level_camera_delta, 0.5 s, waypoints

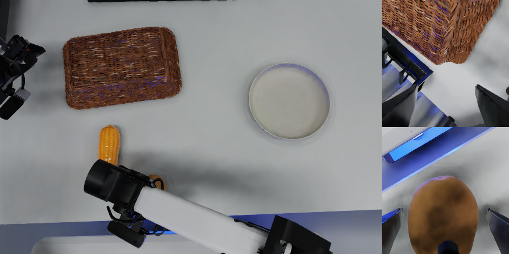R -97 758 34, -1 100 2, -88 -2 48, 88. L -339 649 313, 31 74 60, -74 58 -33, 62. Camera 788, -1 97 24, 100 1 0

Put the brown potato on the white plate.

R500500500500500500445 L500500500500500500499
